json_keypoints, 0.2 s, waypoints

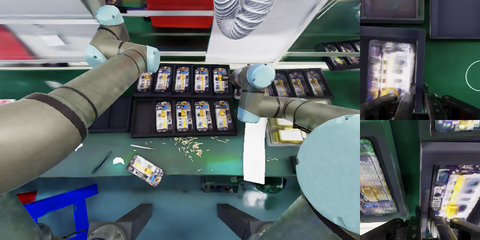R 706 -217 56, 57 -1 -82, 2 100 0, 12. L 716 261 57, 1 0 -100, 2 100 0, 12. Camera 235 43 699, 36 -1 -93, 0 -100 0
{"right": {"points": [637.8, -215.7, 154.3, 706.1, -232.9, 55.9, 706.8, -200.5, 56.0]}, "left": {"points": [715.3, 260.9, 177.4, 716.6, 277.1, 57.4, 715.9, 244.7, 57.4]}}

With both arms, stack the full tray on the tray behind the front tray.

{"right": {"points": [638.0, -215.6, 154.1, 706.5, -227.0, 55.7, 706.9, -206.6, 55.7]}, "left": {"points": [715.3, 260.9, 177.3, 716.4, 271.1, 57.3, 716.0, 250.7, 57.3]}}
